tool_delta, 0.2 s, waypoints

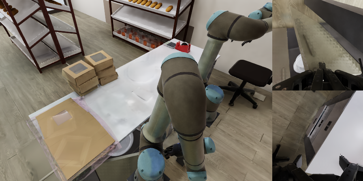R 829 586 1197, -18 95 26, -94 -24 23, 87. L 157 938 433, -66 72 20, -60 -36 -71, 1. Camera 1275, 0 68 73, 100 0 0

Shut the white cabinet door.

R500500500500500500501 L487493507501500501499
